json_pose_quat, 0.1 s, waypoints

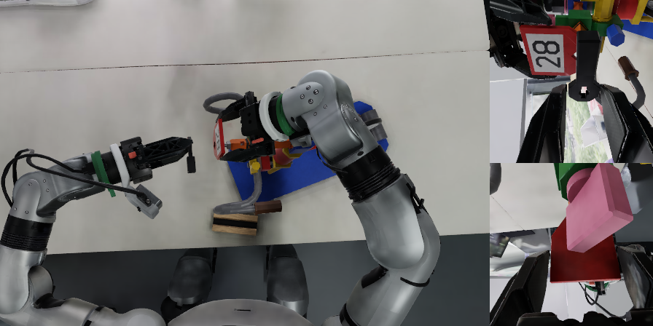R 300 33 266, -15 72 -68, -99 -14 7, 52. L 292 96 243, 37 -90 -25, -12 22 -97, 22. Camera 176 -7 862, 15 2 -99, 3 -100 -1
{"right": {"position": [0.300, 0.033, 0.266], "rotation": [0.240, -0.682, 0.610, 0.324], "gripper": 0.052}, "left": {"position": [0.292, 0.096, 0.243], "rotation": [0.109, -0.163, 0.774, -0.602], "gripper": 0.022}}

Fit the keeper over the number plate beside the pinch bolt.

{"right": {"position": [0.301, 0.025, 0.264], "rotation": [0.234, -0.685, 0.611, 0.321], "gripper": 0.010}, "left": {"position": [0.292, 0.095, 0.243], "rotation": [0.108, -0.164, 0.772, -0.605], "gripper": 0.000}}
